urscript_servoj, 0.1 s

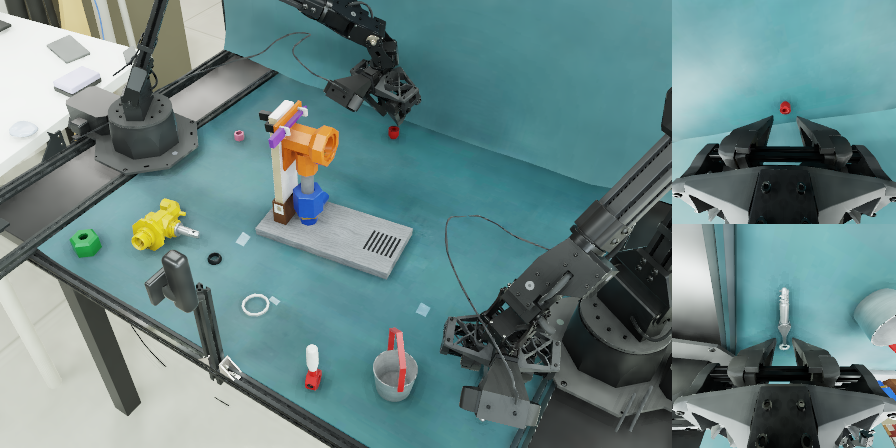R joints 56 -10 61 -16 41 -41, -126 -332 14, 16 13 -98, -34 94 7, 27. L joints 33 25 0 14 54 130, 299 74 64, 26 -7 -96, 26 97 0, 40. Camera -682 -439 796, 61 40 -69, 55 -84 0
servoj([0.9826, -0.1715, 1.0713, -0.2711, 0.7243, -0.7146]) # right
rq_move(156) # right
servoj([0.5692, 0.4396, -0.0072, 0.2393, 0.9496, 2.2736]) # left
rq_move(107) # left

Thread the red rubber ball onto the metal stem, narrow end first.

rq_move(255) # right
